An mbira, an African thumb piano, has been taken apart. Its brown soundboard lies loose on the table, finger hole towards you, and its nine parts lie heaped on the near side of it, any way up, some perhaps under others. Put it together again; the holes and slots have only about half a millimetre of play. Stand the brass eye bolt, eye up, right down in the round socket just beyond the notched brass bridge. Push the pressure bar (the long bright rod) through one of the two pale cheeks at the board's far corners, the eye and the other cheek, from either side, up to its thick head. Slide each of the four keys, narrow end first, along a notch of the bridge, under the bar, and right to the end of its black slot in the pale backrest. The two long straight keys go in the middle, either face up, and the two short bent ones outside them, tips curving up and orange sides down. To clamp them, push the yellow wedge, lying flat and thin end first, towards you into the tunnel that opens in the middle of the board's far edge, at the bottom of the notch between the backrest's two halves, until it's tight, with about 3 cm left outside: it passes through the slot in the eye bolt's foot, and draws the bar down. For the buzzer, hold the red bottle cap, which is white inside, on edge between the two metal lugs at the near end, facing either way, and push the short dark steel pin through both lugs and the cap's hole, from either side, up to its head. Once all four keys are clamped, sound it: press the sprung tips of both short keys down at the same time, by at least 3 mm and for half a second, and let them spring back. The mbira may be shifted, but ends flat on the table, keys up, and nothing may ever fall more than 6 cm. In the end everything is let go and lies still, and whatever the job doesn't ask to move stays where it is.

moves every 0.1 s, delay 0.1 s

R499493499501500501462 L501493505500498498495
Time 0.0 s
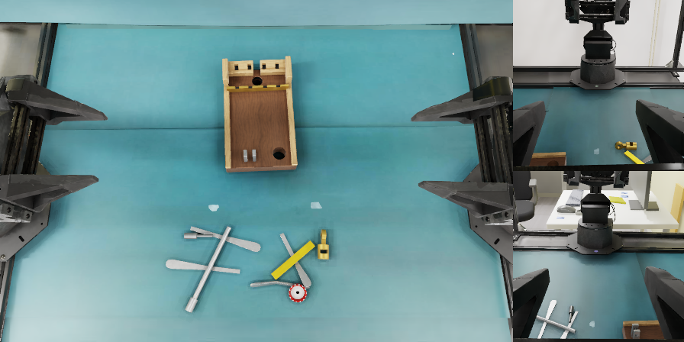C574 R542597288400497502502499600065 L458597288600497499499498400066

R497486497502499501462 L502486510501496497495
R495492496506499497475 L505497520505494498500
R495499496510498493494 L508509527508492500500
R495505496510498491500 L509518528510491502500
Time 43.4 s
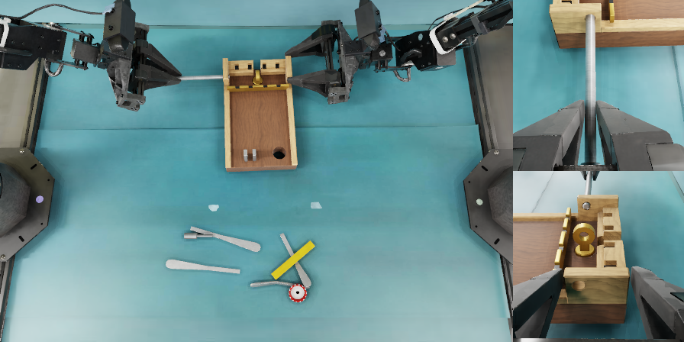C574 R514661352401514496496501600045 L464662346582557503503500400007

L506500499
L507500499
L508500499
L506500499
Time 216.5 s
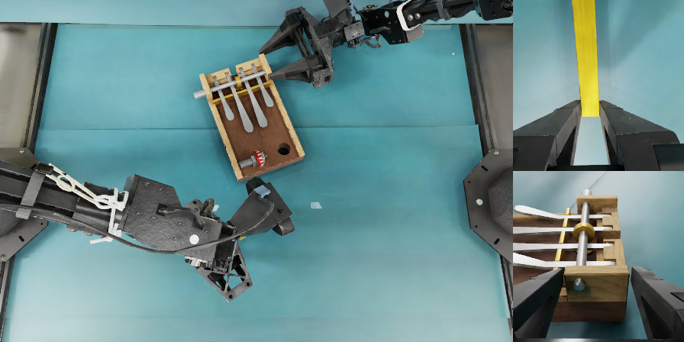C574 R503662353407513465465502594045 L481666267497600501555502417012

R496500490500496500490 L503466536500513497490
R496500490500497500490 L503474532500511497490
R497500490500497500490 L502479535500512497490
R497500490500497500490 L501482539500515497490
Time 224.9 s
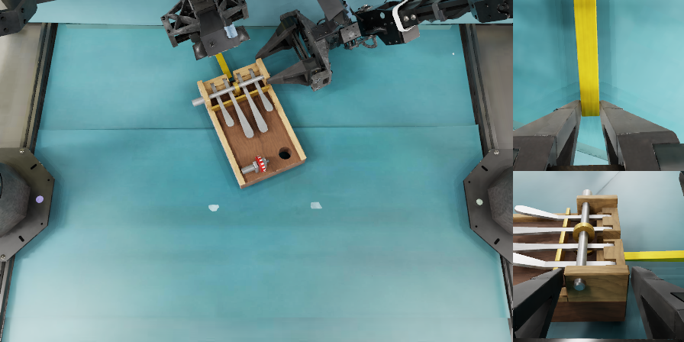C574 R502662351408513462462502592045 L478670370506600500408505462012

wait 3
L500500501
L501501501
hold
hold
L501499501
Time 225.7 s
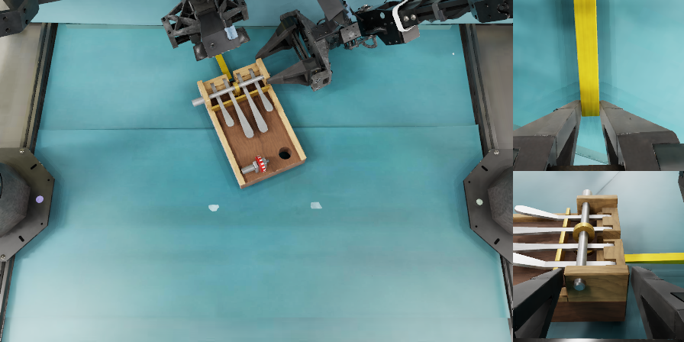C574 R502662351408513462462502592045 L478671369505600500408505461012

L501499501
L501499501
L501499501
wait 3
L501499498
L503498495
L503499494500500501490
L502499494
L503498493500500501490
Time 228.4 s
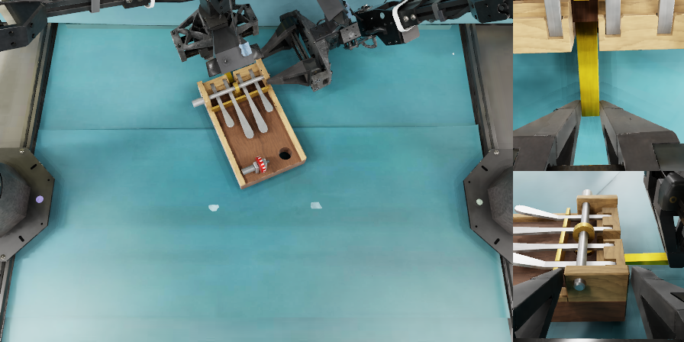C574 R502662351409513461461502592045 L481671361500600499408500461012

L506499488
L506499489500500501490
L505500491
L506499489
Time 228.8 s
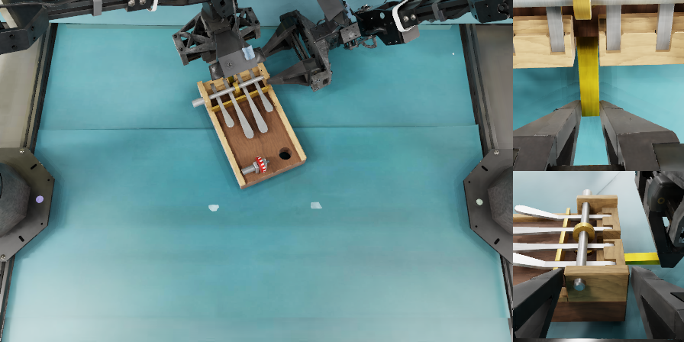C574 R502662351409513461461502592045 L482670359499600498408498460012

L506500489
L506500490
L506500490
L506500490
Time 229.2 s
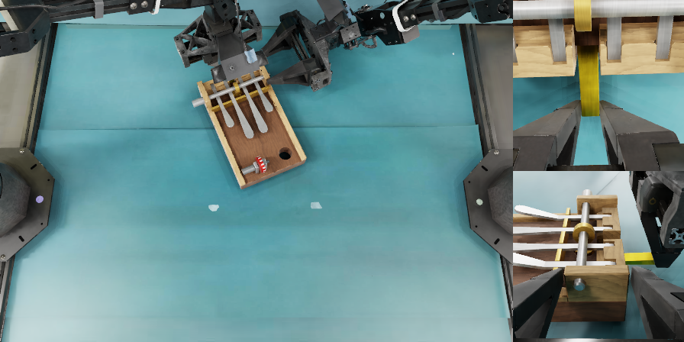C574 R502662351409513461461502592045 L483670358498600499408498460012

L506500491
L505499491
L505499492
L500500500500500500490
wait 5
L501499499500500500514
L501500499500500500512
L500500500500500500509
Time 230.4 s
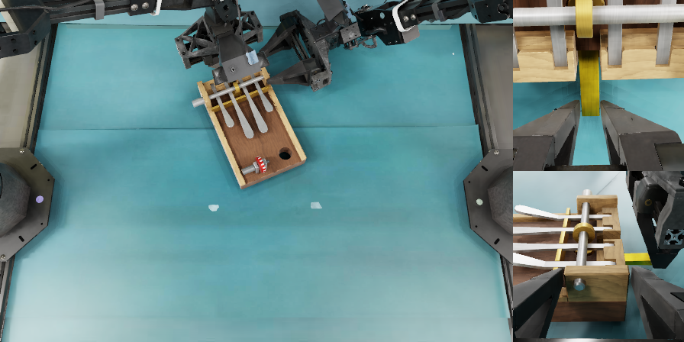C574 R502662351409513461461502592045 L483670357498600499408498460018

L498500502
L497500504
L497500504
L495500507
L495501510
L494501512
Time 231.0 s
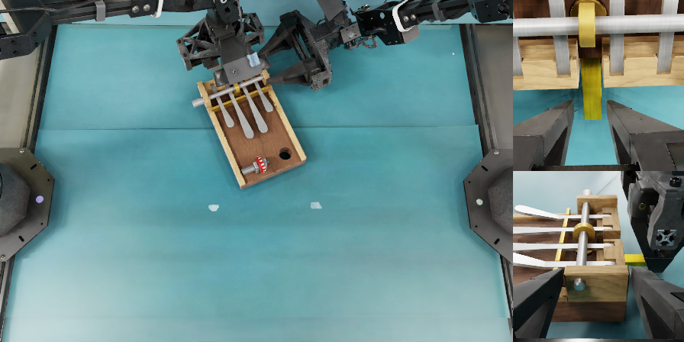C574 R502662351409513461461502592045 L483670357499600499408498461023

L495501512
L495503510
L495503510
L495502510
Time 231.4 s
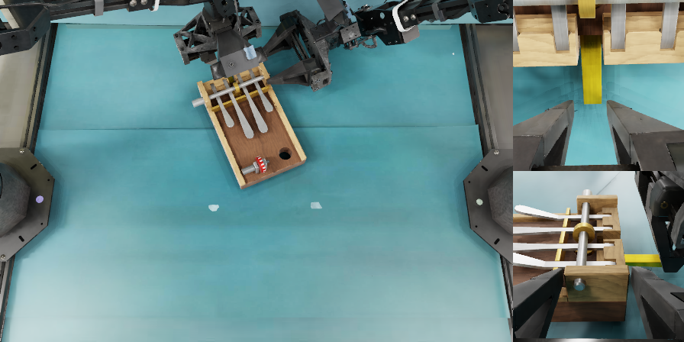C574 R502662351409513461461502592045 L482670360499600499408499460023

L496502507
L497502505
L498502503
L498502502
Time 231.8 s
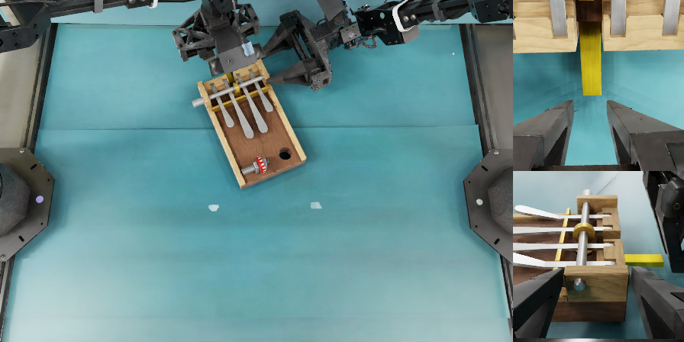C574 R502662351409513461461502592045 L482671362499600499408499460023

L498502502
L498502503
L498502502
L499500502
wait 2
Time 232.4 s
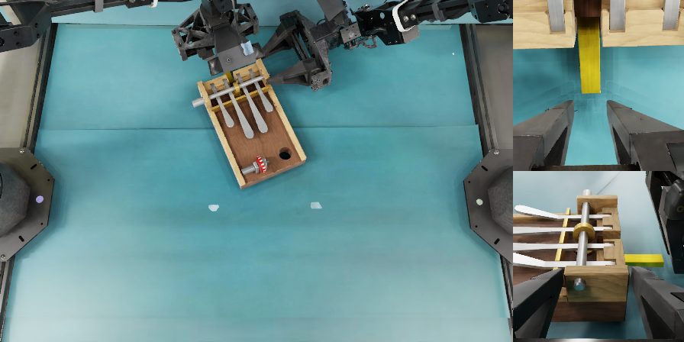C574 R502662351409513461461502592045 L481671362499600499408498460023

hold
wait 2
R500501500 L500500500500500500478
R501501502 L500500500500500500478
L500500500500500500490
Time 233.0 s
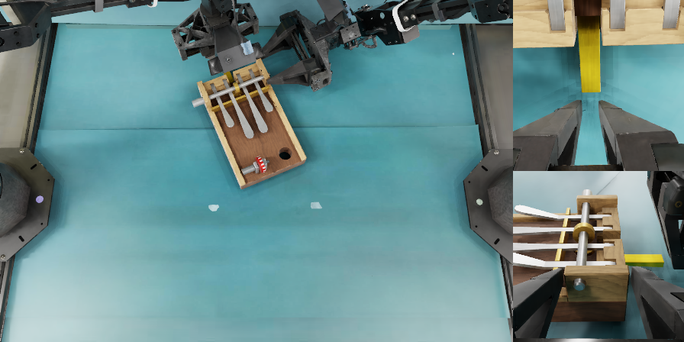C574 R502662351409513461461502592045 L481671362499600499408498460006

hold
L501500497
L502500494
L503500494
L503500492
L504499489
L503499489
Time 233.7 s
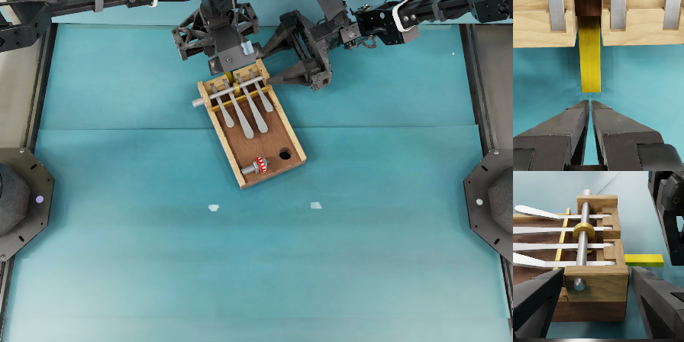C574 R502662351409513461461502592045 L481671362499600499408498460000

L504499487
L505498487
L504498489
L505497487
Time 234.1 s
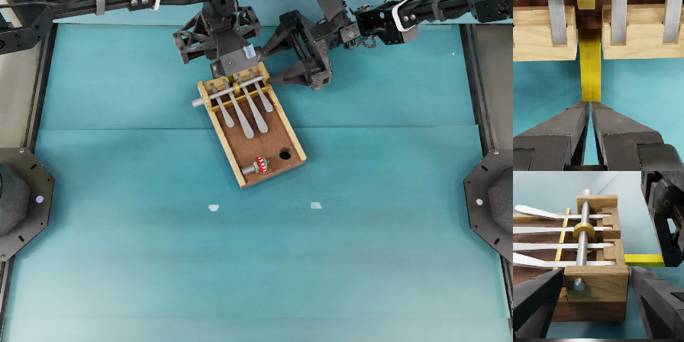C574 R502662351409513461461502592045 L482671361498600499409498459000

L506496485
L508496482
L508496481
R501500502 L510496479500504499500
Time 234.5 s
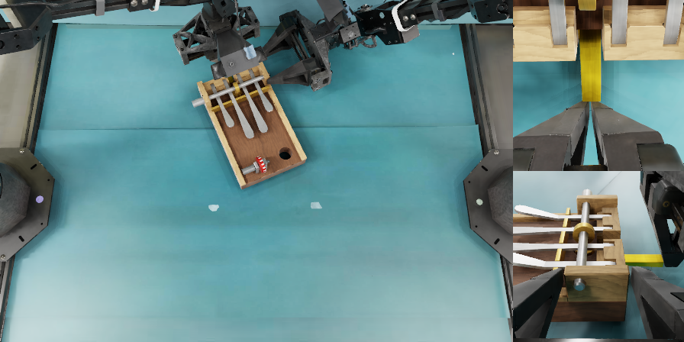C574 R502662351409513461461502592045 L481671361498600499409498458000

R502500503 L512497477499505499500
R501500503 L513496476499505499500
R502500504500502500490 L513497475499505499500
R503500506 L515497473499505499500
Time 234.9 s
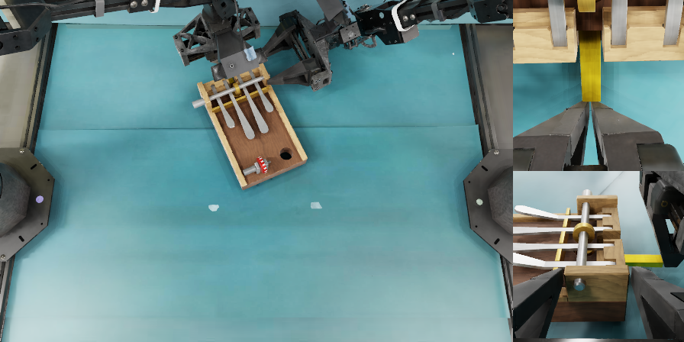C574 R502662351409513460460502592045 L482671360498600500409498459000

R503500506 L514497473499505499500
R503500506 L515496472499506499500
R504500507 L517497470499506499500
R504500508 L516497471499506499500
R504500508 L516497471498506499500
R503500508500503500490 L515497472498505499500
R503500508500503500490 L515497473498505499500
